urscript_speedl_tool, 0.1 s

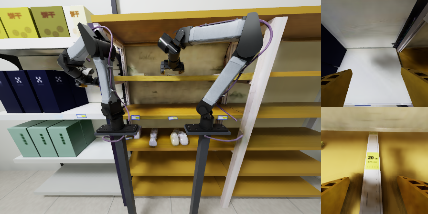R 75 -24 684, 2 53 85, 100 -3 -1, 92. L -505 55 724, 1 56 83, 100 -1 0, 93. Camera 264, -1 31 95, 100 2 0

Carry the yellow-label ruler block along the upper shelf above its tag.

speedl(in_tool([0.091, -0.006, -0.138, 0.06, 0.09, -0.03]), a=5) # right
rq_move(0) # right
speedl(in_tool([0.000, 0.000, 0.000, 0.00, 0.00, 0.00]), a=5) # left
rq_move(0) # left
